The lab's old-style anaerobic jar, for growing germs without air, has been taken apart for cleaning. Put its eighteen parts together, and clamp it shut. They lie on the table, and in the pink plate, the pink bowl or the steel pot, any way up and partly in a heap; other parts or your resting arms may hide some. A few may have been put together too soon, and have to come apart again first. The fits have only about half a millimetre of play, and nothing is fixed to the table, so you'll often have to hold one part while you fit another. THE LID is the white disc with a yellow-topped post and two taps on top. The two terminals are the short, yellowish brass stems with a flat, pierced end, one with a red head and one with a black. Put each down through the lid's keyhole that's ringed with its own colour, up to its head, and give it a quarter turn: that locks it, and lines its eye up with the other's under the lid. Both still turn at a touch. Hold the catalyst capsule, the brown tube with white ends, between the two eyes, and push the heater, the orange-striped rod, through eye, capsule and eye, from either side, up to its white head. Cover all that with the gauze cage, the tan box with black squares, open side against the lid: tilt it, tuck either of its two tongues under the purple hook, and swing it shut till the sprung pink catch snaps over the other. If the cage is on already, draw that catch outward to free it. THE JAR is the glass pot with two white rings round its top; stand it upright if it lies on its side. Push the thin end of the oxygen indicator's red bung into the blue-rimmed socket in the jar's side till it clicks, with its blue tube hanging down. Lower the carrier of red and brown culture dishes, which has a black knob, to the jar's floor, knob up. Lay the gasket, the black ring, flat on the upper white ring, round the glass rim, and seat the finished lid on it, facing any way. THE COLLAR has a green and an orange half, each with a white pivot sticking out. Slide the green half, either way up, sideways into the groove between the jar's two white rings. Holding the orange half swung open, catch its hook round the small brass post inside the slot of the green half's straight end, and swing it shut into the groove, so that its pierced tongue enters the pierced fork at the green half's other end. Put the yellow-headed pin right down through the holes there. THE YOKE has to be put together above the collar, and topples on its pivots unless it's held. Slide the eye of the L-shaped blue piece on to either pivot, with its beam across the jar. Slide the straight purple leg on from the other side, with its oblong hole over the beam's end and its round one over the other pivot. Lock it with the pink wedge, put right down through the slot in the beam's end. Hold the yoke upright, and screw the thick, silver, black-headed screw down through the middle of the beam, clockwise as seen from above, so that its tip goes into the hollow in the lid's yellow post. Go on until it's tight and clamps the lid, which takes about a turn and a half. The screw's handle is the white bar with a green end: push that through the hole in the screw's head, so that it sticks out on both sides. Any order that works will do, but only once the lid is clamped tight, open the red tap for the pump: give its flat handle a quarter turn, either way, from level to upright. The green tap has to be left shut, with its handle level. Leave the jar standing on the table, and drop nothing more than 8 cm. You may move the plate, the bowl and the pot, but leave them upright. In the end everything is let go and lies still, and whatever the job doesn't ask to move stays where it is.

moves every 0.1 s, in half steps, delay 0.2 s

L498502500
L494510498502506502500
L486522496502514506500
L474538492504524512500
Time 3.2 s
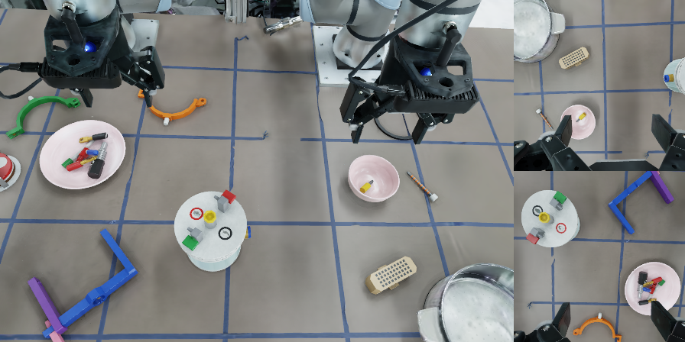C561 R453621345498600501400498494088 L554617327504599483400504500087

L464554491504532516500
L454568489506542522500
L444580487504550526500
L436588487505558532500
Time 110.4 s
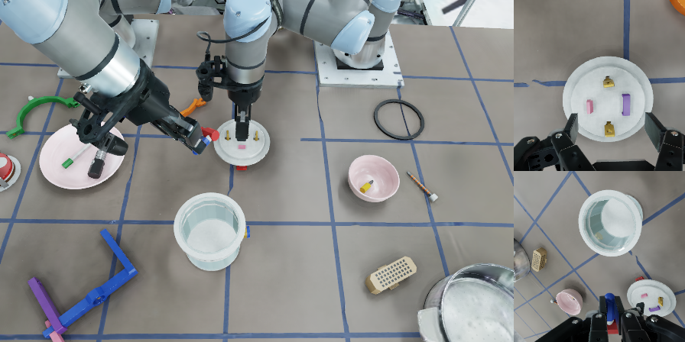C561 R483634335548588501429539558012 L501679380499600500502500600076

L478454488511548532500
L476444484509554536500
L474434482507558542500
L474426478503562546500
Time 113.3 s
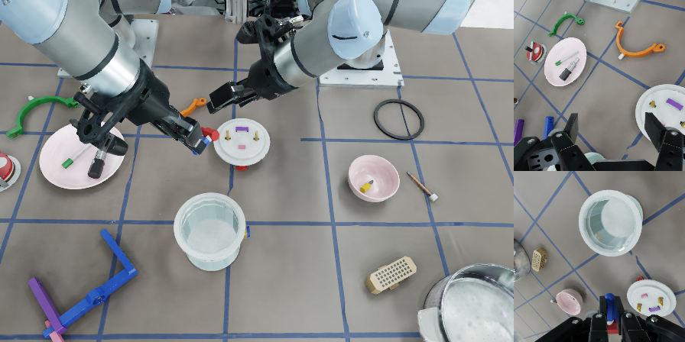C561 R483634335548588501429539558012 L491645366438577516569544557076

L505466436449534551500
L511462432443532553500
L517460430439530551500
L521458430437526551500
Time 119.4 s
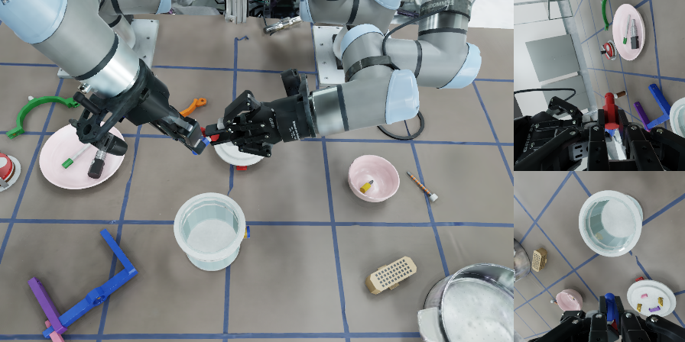C561 R483634335548588501429539558012 L486634342406535498535591479018

R502502500500500500520
R502502500500500500518
hold
R494490498
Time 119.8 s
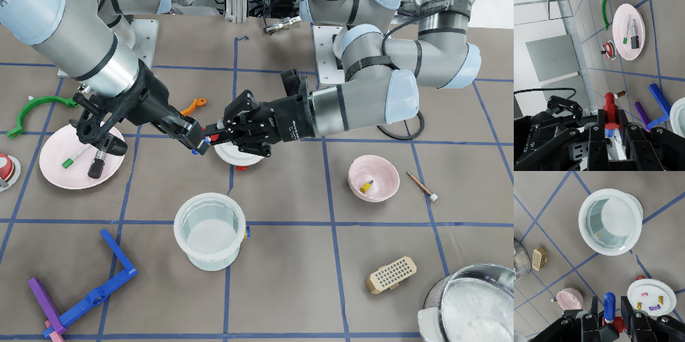C561 R483634335549587501429539559030 L486634342406535498535591479018

R488480500
R486474500
R480466500
R478462500
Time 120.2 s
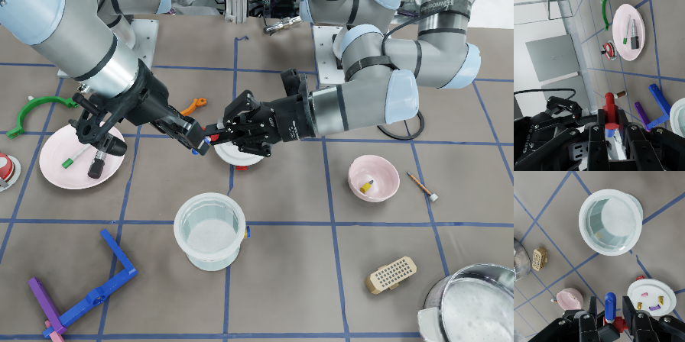C561 R483634335549587501429539559032 L486634342406535498535591479018

R478464500
R484472500
R490480500
R494488500
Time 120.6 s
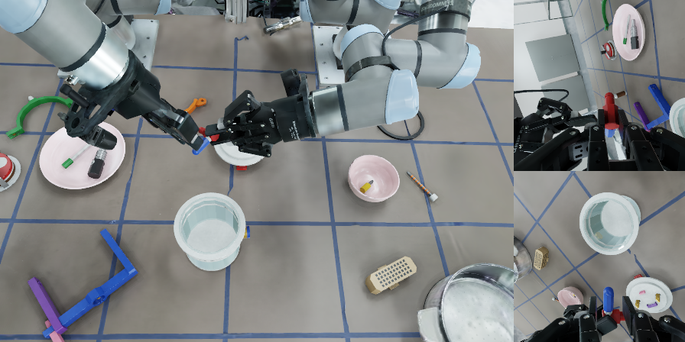C561 R481630335549587501429539559032 L487634342406535498535591479018

R496492500
R498494500
R498496500
hold
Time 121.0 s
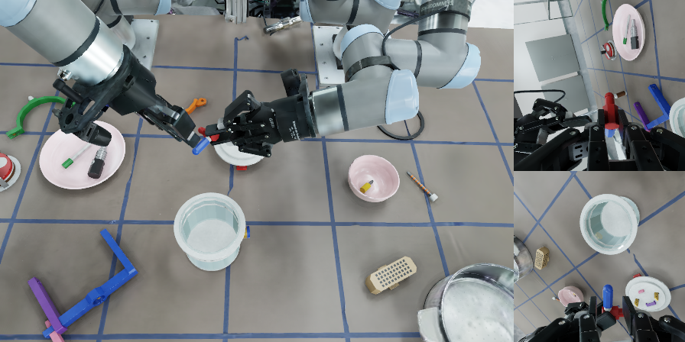C561 R480628335549587501429539559032 L487634342406535498535591479018

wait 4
R496506492500496510500
R488518476498490530500
R477524458497482550500
R475526454497480554500
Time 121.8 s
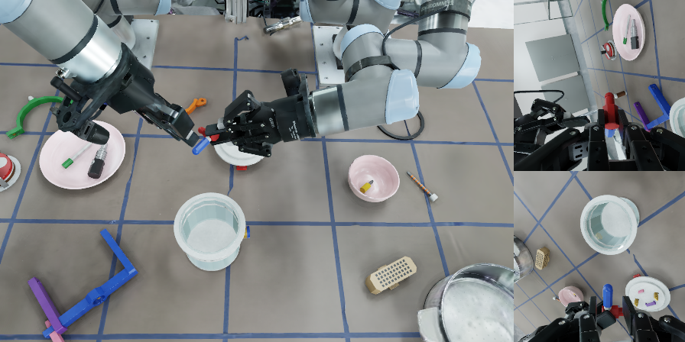C561 R479628335548588501428538558032 L487634342406535498535591479018

R481520462497484544500
R488512474498488528500
R494508486498494516500
R498504494500496508500
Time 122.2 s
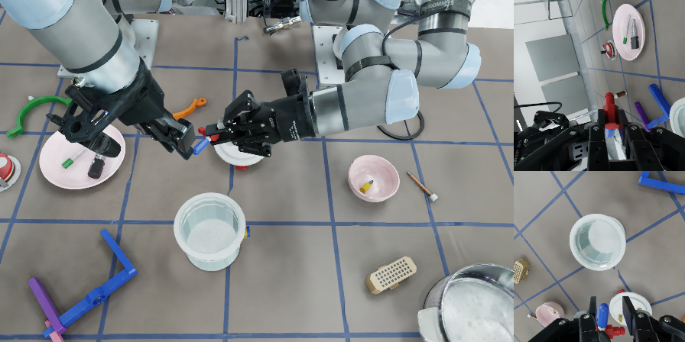C561 R476631330530595502418524553032 L487634342406535498535591479018

R500504498
hold
hold
R498548490498496508500
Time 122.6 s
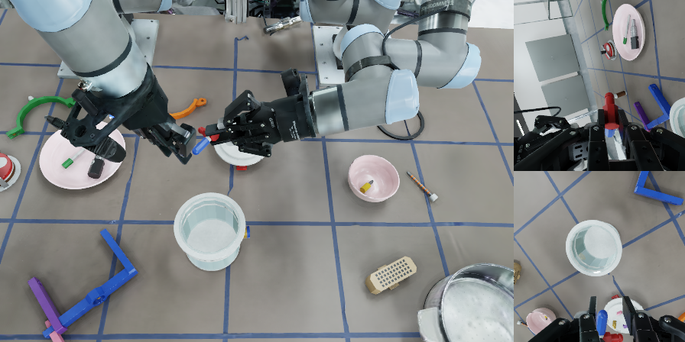C561 R476631329525597503416520551032 L487634342406535498535591479018

R488646470496490528500
R479738456493482548500
R479720462493484544500
R480710470493484542500
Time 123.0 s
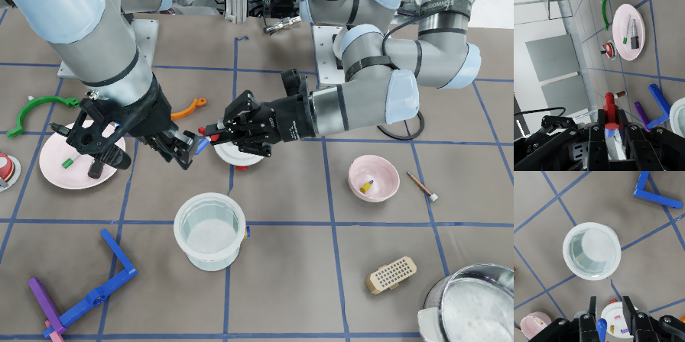C561 R475637327521598503414517549032 L487634342406535498535591479018

R486642484494488528500
R490590492496492518500
R494550496498496510500
R496526500
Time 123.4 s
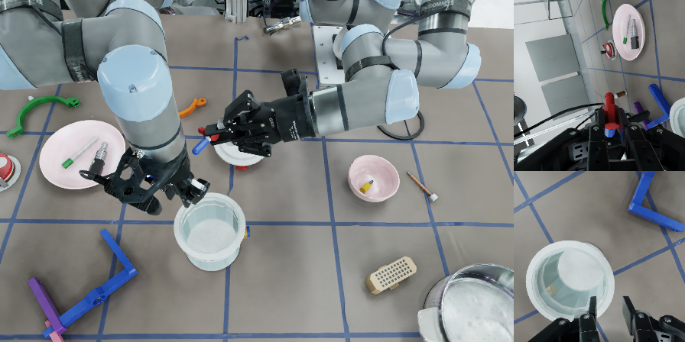C561 R473662323503600501410502543032 L487634342406535498535591479018

R498514500
R500508502
R500504502
hold
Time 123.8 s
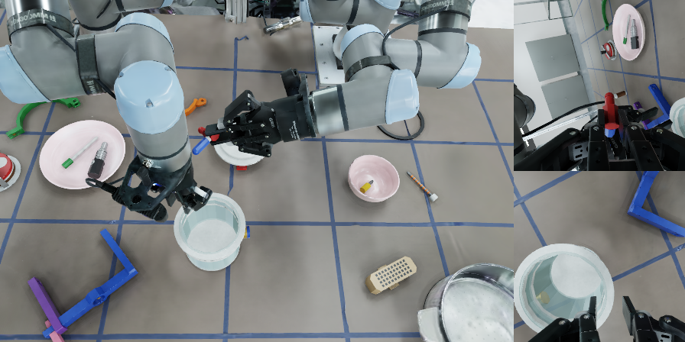C561 R473666323500600500409500541032 L487634342406535498535591479018

hold
hold
hold
hold
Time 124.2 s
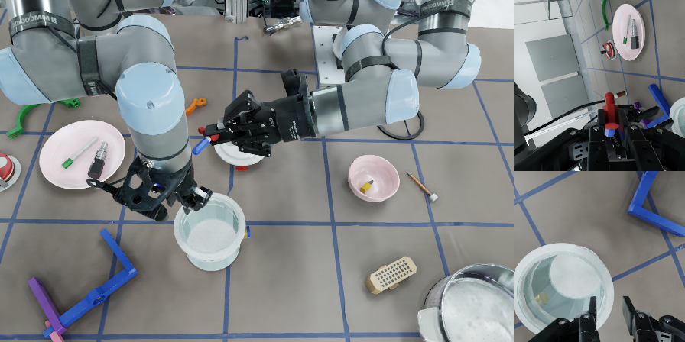C561 R473667323500600500409500541032 L487634342406535498535591479018

R500504498500500500506
R498512498500500500506
R498520498500500500506
R498528500500500500506
R498532500
R498528500
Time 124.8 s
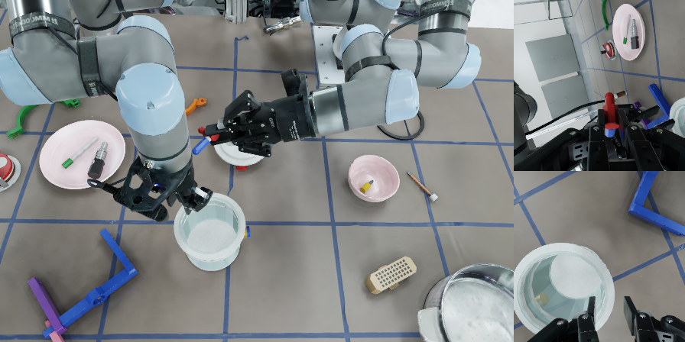C561 R473668323500600500409500542037 L487634342406535498535591479018

R498526500
R498524500
R500524500
R500524498
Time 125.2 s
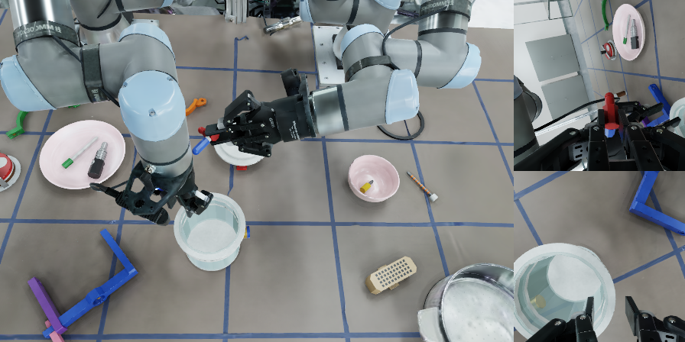C561 R473671323500600500409500542038 L487634342406535498535591479018

R500524498
R500522498
R498518500
R498516500
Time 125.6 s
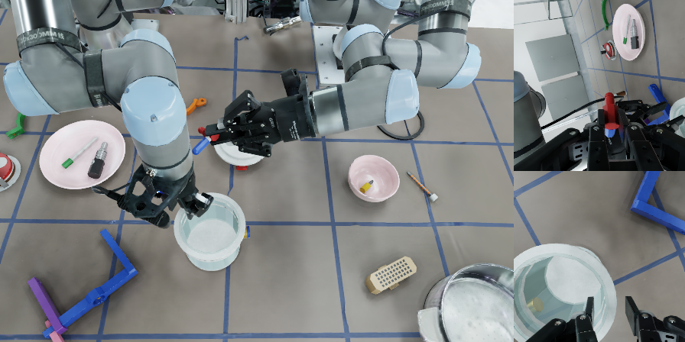C561 R473673323500600500409500542038 L487634342406535498535591479018

R498514500
R498514500
R498514500
R498514500
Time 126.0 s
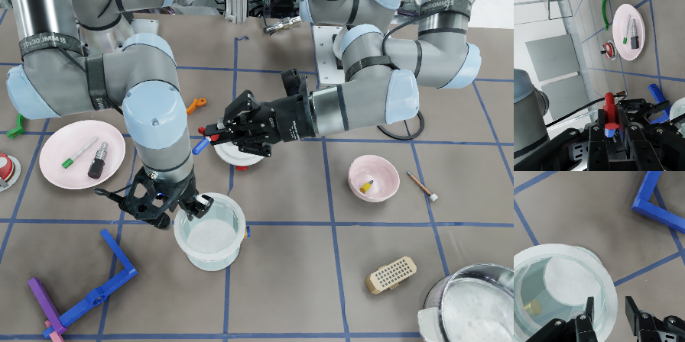C561 R473675323500600500409500542038 L487634342406535498535591479018

R500512500
R500512498
R500512498
R500512498
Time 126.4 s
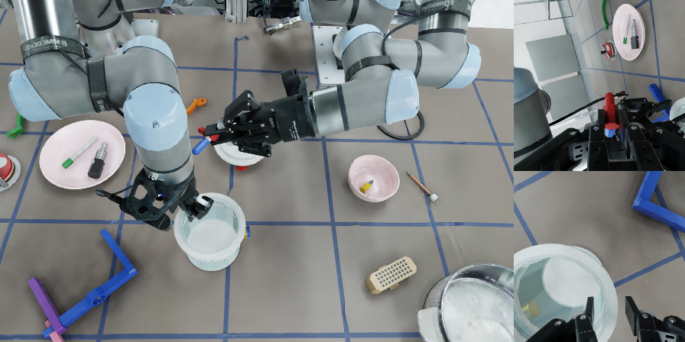C561 R473676323500600500409500542038 L487634342406535498535591479018

R498512500
R498510500
R498510500
R498510500
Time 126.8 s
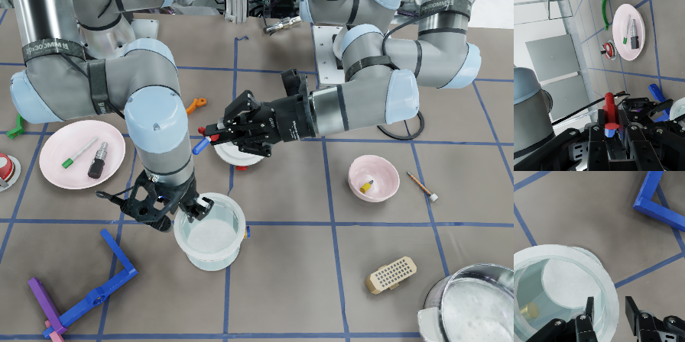C561 R473677323500600500409500542038 L487634342406535498535591479018

R498512500
R498510500
R498508500
R500506500
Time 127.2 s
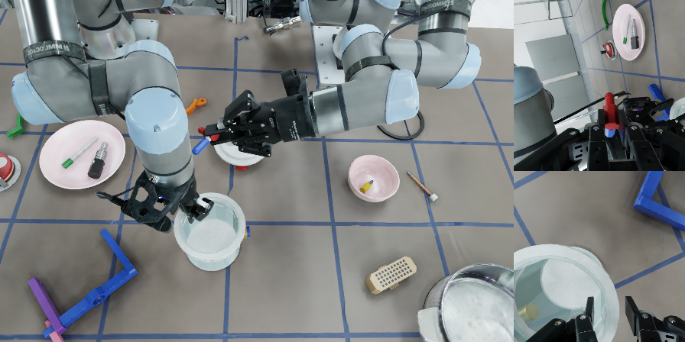C561 R473678323500600500409500542038 L487634342406535498535591479018

R500504498500500500462
R500504498500500500462
R500502498500500500462
R500502500
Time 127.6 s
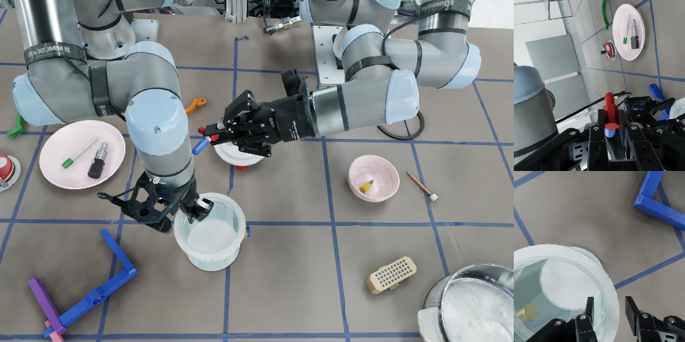C561 R473679323500600500409500542038 L487634342406535498535591479018

R500500500500500500469
R500500500500500500484
R500500500500500500485
R500500500500500500485
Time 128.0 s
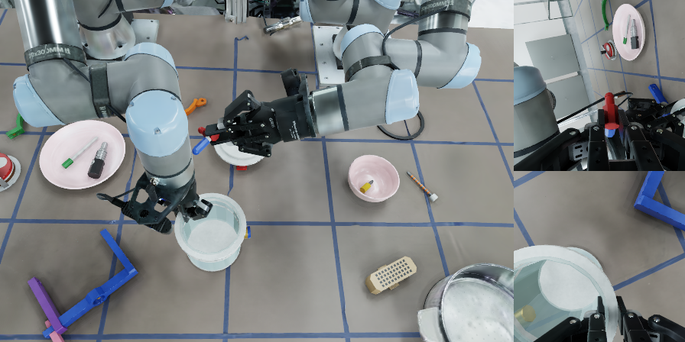C561 R473679323500600500409500542016 L487634342406535498535591479018

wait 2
L502504504504498500490
L510516514514492498490
L520534530530486496490
L533554547548476493490
L543574565564468491490
L551590581576462489490
L556600595586456489490
